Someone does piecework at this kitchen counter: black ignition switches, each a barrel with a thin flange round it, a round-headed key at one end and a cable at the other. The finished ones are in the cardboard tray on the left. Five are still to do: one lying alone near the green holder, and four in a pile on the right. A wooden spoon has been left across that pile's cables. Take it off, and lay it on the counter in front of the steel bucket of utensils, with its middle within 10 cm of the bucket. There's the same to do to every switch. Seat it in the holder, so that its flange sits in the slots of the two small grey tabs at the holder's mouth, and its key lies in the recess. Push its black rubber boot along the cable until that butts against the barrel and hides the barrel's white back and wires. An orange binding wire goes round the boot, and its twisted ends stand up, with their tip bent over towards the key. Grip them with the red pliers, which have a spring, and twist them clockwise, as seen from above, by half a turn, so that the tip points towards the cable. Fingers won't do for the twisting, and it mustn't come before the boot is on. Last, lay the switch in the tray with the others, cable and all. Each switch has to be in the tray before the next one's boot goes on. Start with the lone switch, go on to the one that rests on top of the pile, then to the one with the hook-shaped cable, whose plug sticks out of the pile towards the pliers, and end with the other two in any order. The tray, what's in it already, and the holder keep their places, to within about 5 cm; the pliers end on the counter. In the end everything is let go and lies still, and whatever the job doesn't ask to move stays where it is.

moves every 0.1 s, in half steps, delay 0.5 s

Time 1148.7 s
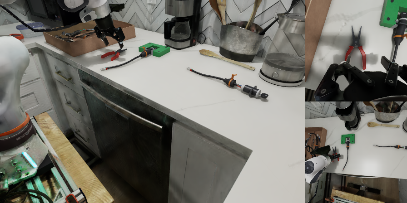C535 R459582492518595526587497451066e344512418

R559492506478516519500
R545494505479514516500
R532494504480512514500
R521496500483512513500
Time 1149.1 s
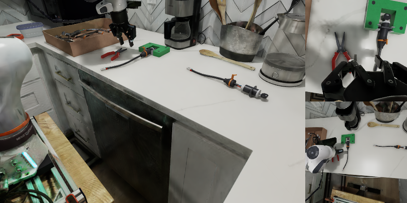C535 R474581491512598515584499445050e359509427

R505498498485510510500
R502498497486508508500
R500498496486508508500
R501500494485510510500
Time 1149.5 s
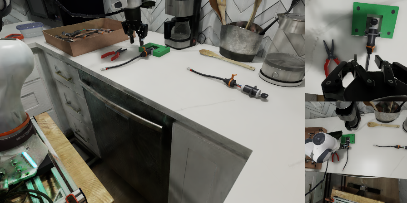C535 R483580492507599509581500442050e371509432

R505502491487510511500
R508502491487510511500
R506502490488510509500e535512511
R498500492488508509500e525510509
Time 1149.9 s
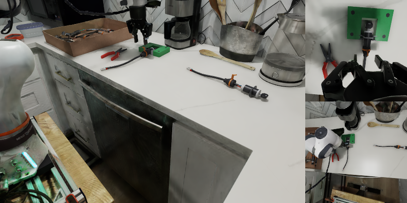C535 R486580493506600507580500441050e377510434

R492502493487508507500
R490506494488508505500
R489508491488508505500
R490510490489508503500
